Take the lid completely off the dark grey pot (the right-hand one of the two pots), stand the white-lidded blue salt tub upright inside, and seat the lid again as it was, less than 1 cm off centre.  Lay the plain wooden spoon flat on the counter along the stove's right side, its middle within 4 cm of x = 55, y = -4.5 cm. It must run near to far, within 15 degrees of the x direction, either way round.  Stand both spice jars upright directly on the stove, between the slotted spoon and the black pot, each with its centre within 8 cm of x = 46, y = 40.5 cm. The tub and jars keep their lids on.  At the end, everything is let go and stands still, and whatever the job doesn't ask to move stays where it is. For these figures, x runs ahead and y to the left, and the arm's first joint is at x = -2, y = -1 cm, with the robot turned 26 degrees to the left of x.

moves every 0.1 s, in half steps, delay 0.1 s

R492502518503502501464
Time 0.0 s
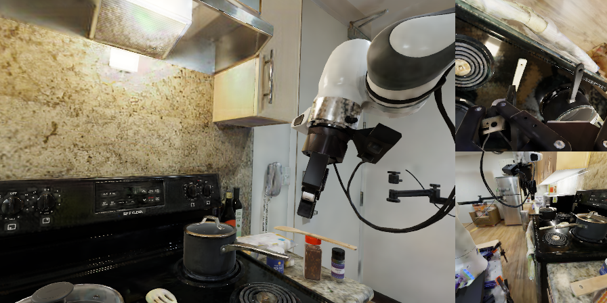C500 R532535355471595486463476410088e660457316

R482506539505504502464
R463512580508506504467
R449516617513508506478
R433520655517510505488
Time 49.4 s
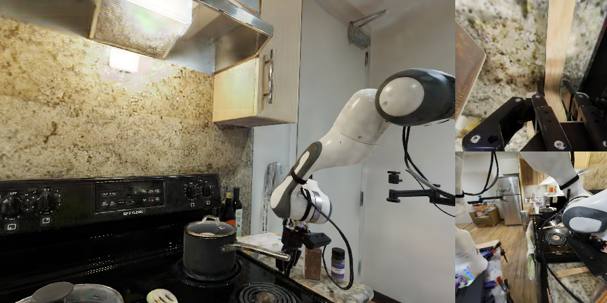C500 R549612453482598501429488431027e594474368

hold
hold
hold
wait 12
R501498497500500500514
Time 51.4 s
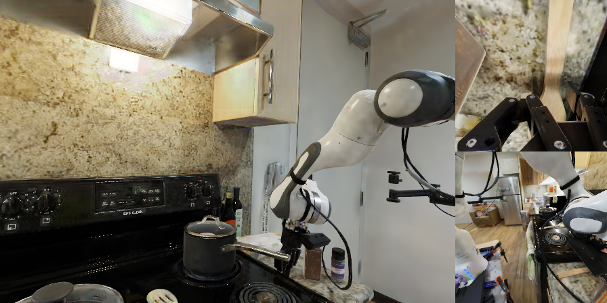C500 R549613453482598501429488431037e594474368

R501426502
R504400505498500494500
R505380507497500491500
R509354514497502486500
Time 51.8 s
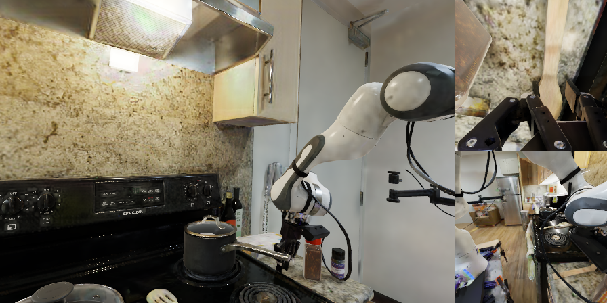C500 R549604455482598502430488429037e596471365

R516334520498502482500
R542336521499504479500
R567344520499506479500
R595380516497508480500
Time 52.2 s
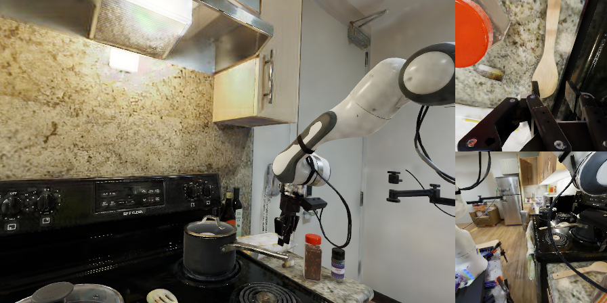C500 R551582459488599502431494428037e602465359

R614410514496510482500
R619450510496510484500
R616478508494510485500
R597498503496508489500
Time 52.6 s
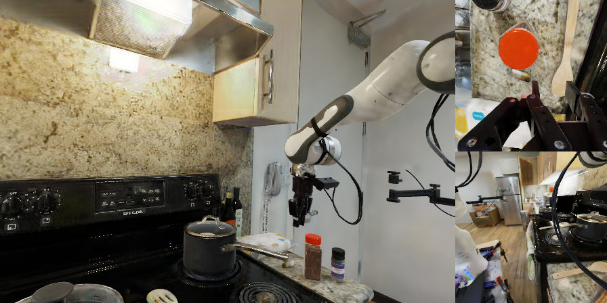C500 R566569463495600502429498430037e608461356

R580508496495506491500
R552506490495504493500
R530500489496502495500
R517496487
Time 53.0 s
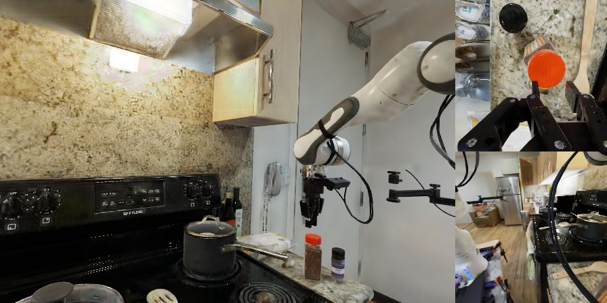C500 R576570464498600501426499432037e610461357

R510494488
R510494488
R510494488
R509494490
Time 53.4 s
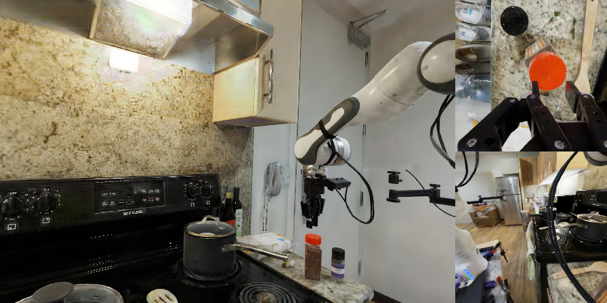C500 R577570464499600500426499432037e610460357

R505494492
R504494494
R500496496
hold
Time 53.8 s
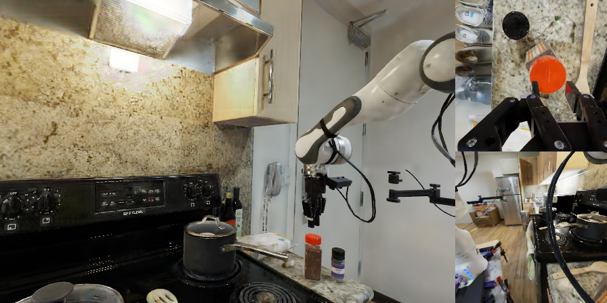C500 R579569463500600499427499432037e610460356

hold
hold
hold
hold
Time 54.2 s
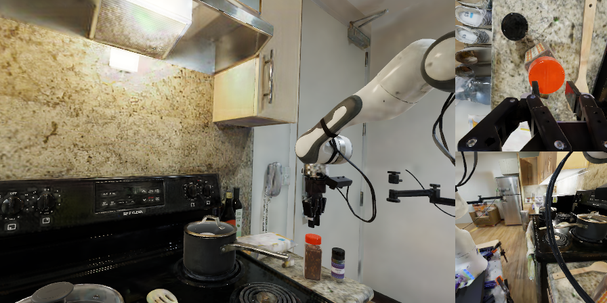C500 R578569463500600499426499432037e611460356

hold
hold
hold
hold
R501524502502498499540
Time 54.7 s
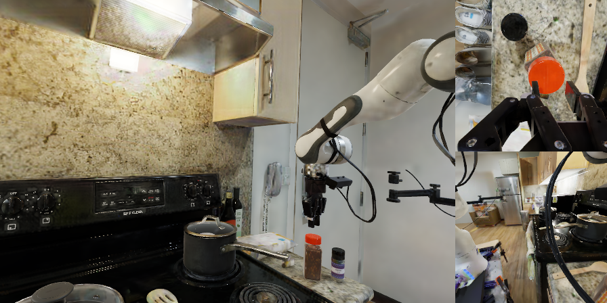C500 R578569463500600499426499433037e611460356

R501546504502498499540
R501570504502498499540
R501584508503498501532
R496580512503498501523
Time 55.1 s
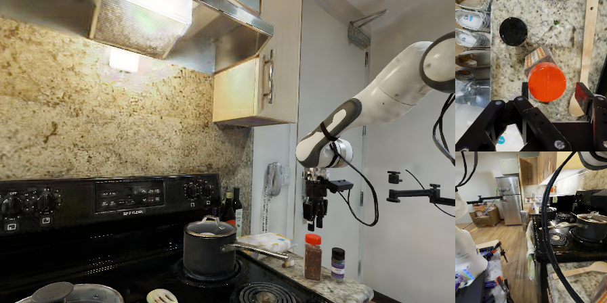C500 R580574461501600499426500433065e610460356

R492568514503498503513
R488544515504496505500
R488526515502496506500
R488514515502496506500
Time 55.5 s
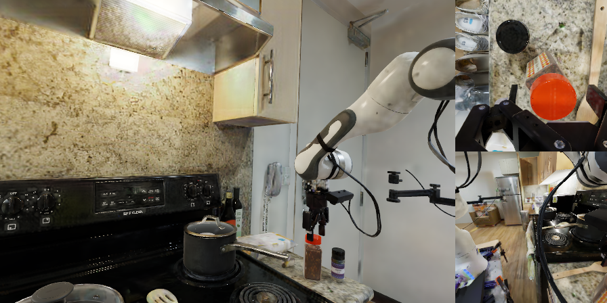C500 R580582461503600499425501434083e607462359

R488510515502496506500
R488510515502496506500
R488510515502496506500
R492510514502496506500
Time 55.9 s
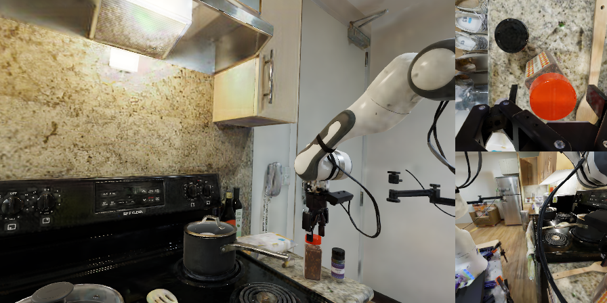C500 R580582461502600499425501434083e607462359

R496508512
R499506509
R500502506
R498498505
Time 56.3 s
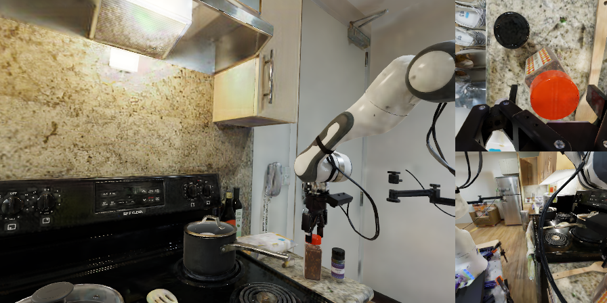C500 R579584462500600500426500432083e607463360

R497496503
hold
hold
hold
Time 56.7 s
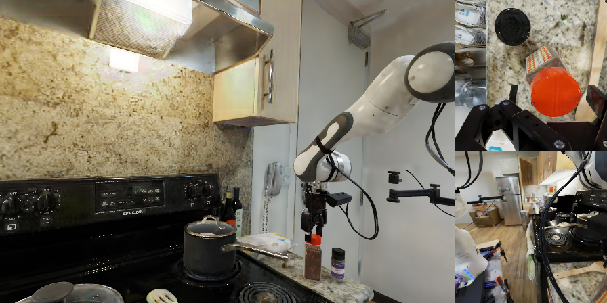C500 R579583463499600500427500432083e607463360

hold
hold
R501500497499500498460
R501500497499500498460
R501500497499500498460
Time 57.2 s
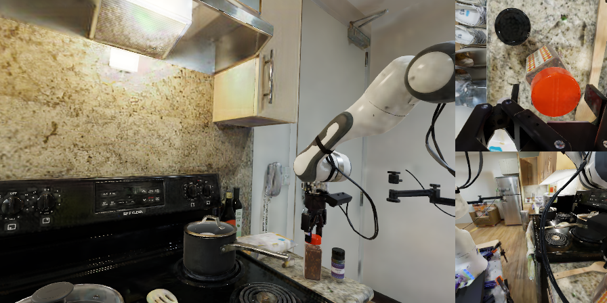C500 R579583463500600500427500432074e607463360

R501500497499500498460
R501500497499500498460
R501500497499500498460
R501500497499500498460
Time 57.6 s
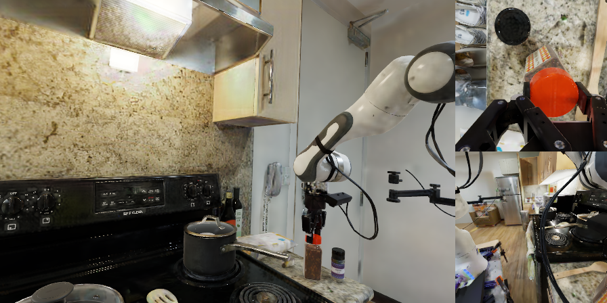C500 R579583463500600500427500432056e606463360

R501500497499500498460
hold
hold
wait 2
R501488497
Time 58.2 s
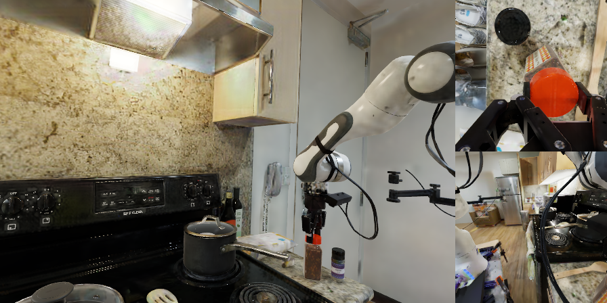C500 R579583463500600500427500432056e606463360

R501474497
R490444491
R477412485
R453374464
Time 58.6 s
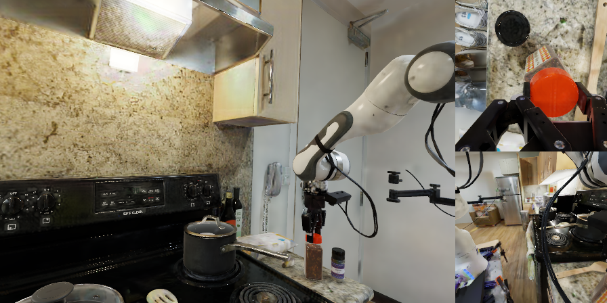C500 R579583463501600499427500431056e606463360

R433346446504502505490
R415336425502502506490
R404338412502502506490
R398350401502502506490
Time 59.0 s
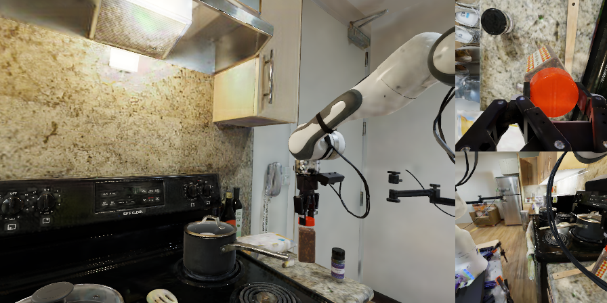C500 R568563456502600499427501431056e611458352

R392364397504502505490
R388378392
R385386391
R381400386
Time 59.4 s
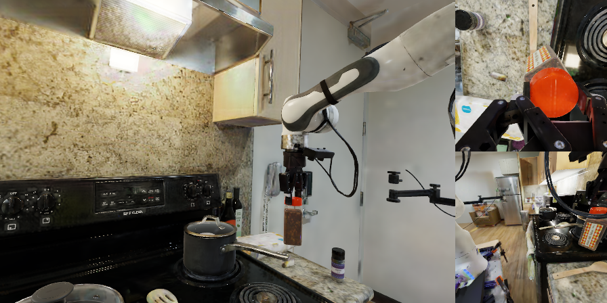C500 R551544441501600500427501432056e616455343

R377410385
R374428382
R369442382
R367466381
